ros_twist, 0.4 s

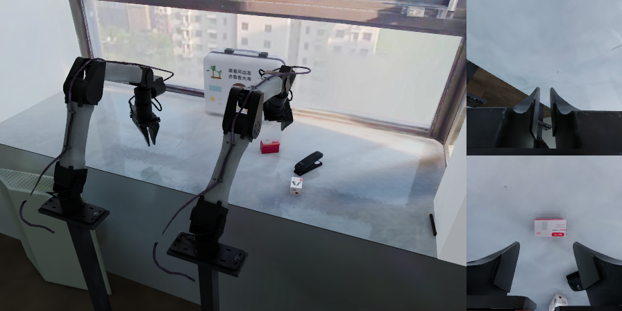R 554 -233 113, 49 31 -82, 51 -86 -2, 86. L 352 164 75, -4 2 -100, 80 -60 -4, 16. Camera -645 -562 794, 78 31 -55, 37 -93 0

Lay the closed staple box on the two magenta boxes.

right_twist: {linear: {x: 0.001, y: 0.000, z: -0.001}, angular: {x: 0.00, y: 0.00, z: 0.00}}
right_gripper: {position: 0.087}
left_twist: {linear: {x: 0.000, y: 0.000, z: 0.000}, angular: {x: 0.00, y: 0.00, z: 0.00}}
left_gripper: {position: 0.016}
